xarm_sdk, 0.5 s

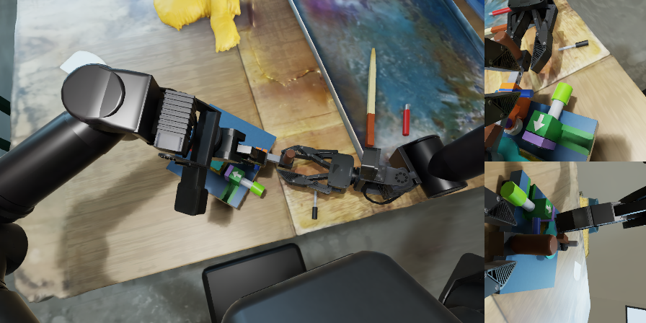R 343 -110 85, 50 82 -26, 86 -52 3, 45. L 348 -40 143, -5 -53 -85, 46 74 -49, 26. Camera 170 38 709, 31 -8 -95, -25 -97 0
right.set_servo_cartesian([342.7, -110.3, 85.3, 173.8, -74.7, 65.0])
right.set_gripper_position(369)
left.set_servo_cartesian([347.9, -39.6, 142.6, -150.1, 11.8, 154.7])
left.set_gripper_position(215)

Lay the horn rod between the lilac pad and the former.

right.set_servo_cartesian([340.4, -114.0, 68.6, 173.1, -74.8, 65.8])
right.set_gripper_position(373)
left.set_servo_cartesian([347.9, -39.7, 142.6, -150.1, 11.8, 154.7])
left.set_gripper_position(218)
